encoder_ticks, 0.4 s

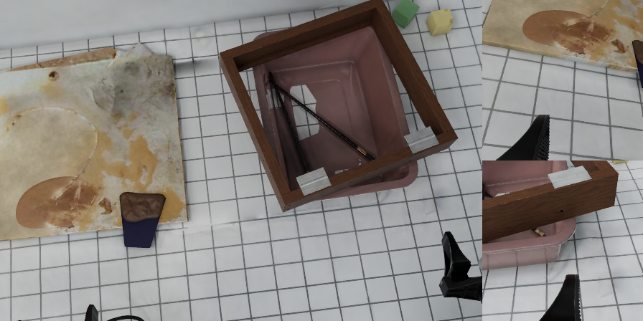R joints -3 16 -9 1 26 5, 183 -307 164, 88 -4 -47, -8 -99 -8, 69. L joints -9 14 -4 5 28 -19, 174 282 130, 82 -9 -56, 1 -99 17, 100. Camera 96 36 953, 31 -5 -95, -17 -99 0
2017,2227,1947,2061,2340,2105,69,1949,2210,2002,2103,2361,1834,100

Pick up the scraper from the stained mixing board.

2009,2706,1594,2118,2405,1975,68,1876,2697,1734,2093,2441,1883,100
